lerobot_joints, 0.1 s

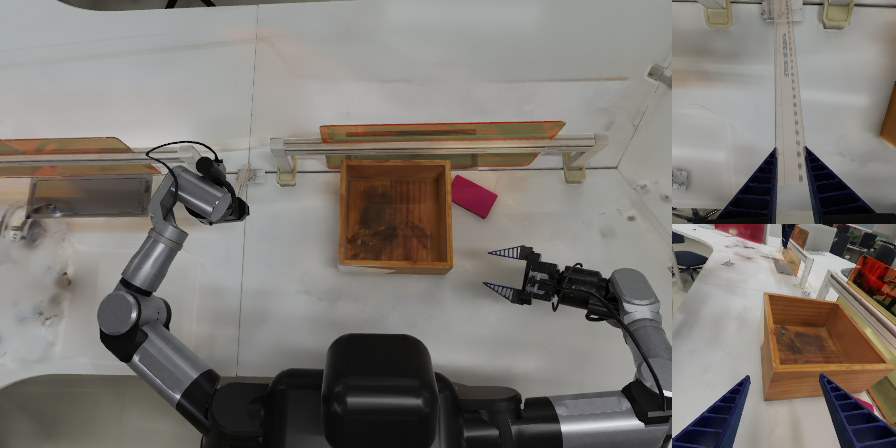R joints -20 -91 51 -81 2 -69 -53, 312 -302 233, 25 91 -34, 96 -17 24, 71. L joints -63 70 -44 -85 81 91 55, 438 329 237, 11 1 -99, 9 -100 0, 28. Camera 139 -10 1406, 24 6 -97, 1 -100 -6
{"right_j1.pos": -19.6, "right_j2.pos": -91.0, "right_j3.pos": 51.1, "right_j4.pos": -80.6, "right_j5.pos": 2.5, "right_j6.pos": -68.8, "right_j7.pos": -53.3, "right_grip.pos": 69, "left_j1.pos": -63.2, "left_j2.pos": 69.5, "left_j3.pos": -44.2, "left_j4.pos": -84.9, "left_j5.pos": 80.7, "left_j6.pos": 91.2, "left_j7.pos": 55.1, "left_grip.pos": 27}

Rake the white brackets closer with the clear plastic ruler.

{"right_j1.pos": -19.6, "right_j2.pos": -91.0, "right_j3.pos": 51.1, "right_j4.pos": -80.6, "right_j5.pos": 2.5, "right_j6.pos": -68.8, "right_j7.pos": -53.3, "right_grip.pos": 70, "left_j1.pos": -60.0, "left_j2.pos": 72.4, "left_j3.pos": -43.6, "left_j4.pos": -91.2, "left_j5.pos": 81.4, "left_j6.pos": 89.8, "left_j7.pos": 52.3, "left_grip.pos": 0}
